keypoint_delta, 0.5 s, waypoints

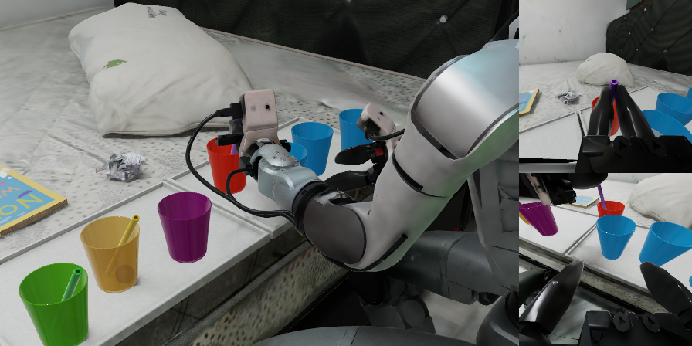R 123 435 808, -87 38 30, 33 0 95, 78. L -33 361 827, -35 -4 94, 94 2 35, 8. Camera 513, 0 48 88, 100 0 0

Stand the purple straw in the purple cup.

R500500500498500496501500504 L529429492455495483472494482
